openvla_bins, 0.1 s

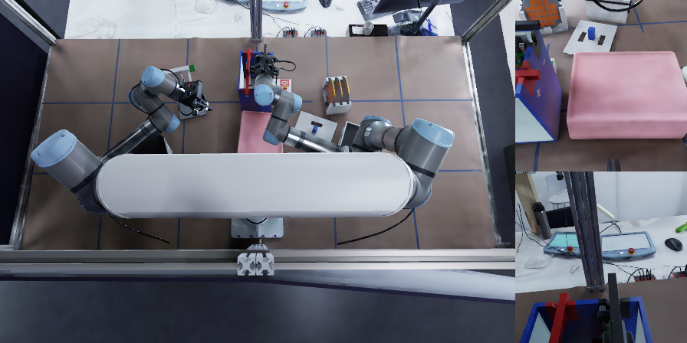R 32 -496 1442, 3 -66 75, 100 8 3, 14. L -216 -282 1399, 58 23 78, -9 97 -21, 0. Camera 1607, -1 -21 -98

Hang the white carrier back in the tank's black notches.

128 128 130 128 128 128 0 128 128 128 128 128 128 0
